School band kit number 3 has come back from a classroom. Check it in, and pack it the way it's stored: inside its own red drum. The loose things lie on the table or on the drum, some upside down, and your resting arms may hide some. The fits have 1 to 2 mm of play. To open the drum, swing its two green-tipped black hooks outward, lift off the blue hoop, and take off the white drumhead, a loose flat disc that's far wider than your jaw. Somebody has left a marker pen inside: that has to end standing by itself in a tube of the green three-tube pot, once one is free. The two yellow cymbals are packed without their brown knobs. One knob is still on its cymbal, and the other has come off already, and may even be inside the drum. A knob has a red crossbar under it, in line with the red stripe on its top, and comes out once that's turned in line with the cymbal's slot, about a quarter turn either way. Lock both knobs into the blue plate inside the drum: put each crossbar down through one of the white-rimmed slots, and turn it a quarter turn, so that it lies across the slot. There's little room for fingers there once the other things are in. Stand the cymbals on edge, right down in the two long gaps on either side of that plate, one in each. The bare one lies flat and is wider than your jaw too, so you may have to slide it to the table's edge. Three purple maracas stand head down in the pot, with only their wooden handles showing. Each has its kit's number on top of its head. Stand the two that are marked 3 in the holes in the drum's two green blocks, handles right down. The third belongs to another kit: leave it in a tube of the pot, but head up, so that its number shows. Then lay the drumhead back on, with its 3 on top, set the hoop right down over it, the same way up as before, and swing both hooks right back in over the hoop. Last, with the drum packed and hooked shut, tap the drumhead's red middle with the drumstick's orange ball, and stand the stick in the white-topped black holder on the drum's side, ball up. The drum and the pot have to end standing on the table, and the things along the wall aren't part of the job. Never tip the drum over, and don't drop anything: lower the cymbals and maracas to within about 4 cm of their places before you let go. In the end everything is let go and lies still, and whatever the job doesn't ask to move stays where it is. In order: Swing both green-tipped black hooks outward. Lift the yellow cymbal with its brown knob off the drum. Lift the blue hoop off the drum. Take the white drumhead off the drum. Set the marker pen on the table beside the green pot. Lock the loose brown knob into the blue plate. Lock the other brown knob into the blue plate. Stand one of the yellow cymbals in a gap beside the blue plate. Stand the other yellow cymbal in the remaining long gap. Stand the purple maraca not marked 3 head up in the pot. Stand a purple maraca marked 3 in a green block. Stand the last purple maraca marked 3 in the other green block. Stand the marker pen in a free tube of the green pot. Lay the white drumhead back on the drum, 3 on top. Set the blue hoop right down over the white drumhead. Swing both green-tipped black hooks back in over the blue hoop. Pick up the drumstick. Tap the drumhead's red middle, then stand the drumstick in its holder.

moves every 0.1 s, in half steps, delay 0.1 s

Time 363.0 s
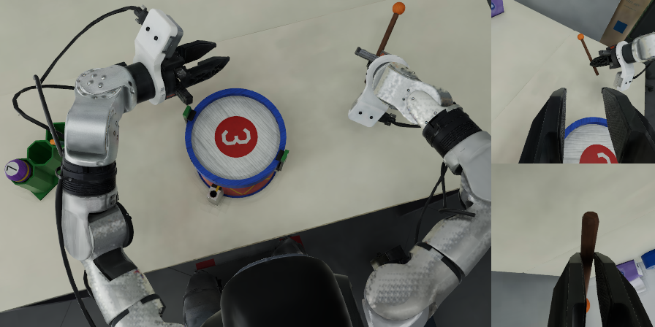C577 R554712346502579561408478532008e577660280 L492663328581533548557469424027e453665265

R416422500540468505493 L554412515501504471500
R415420494540468505493 L546424513502504476500
R422422490540470505493 L527458507501502486500
R425424486538470505493 L514482503501502494500
R443442488530478505493 L507496498
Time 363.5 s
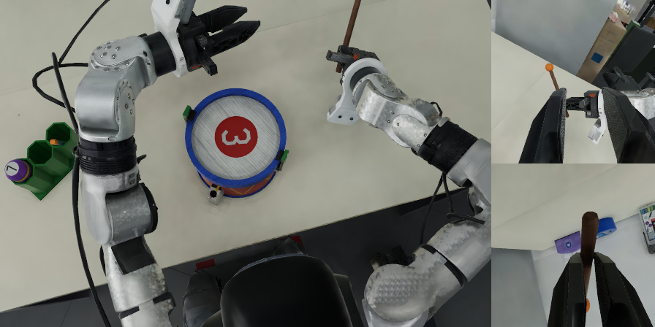C577 R538697345484561578405469505008e579657278 L500647332587517547549460423027e462656269

R444442485530478505493 L507498498
R443438480532476506493 L509496496
R453446481528478505493 L509498496
R450444476528476505493 L507498498
R445440472532474504493 L507498498
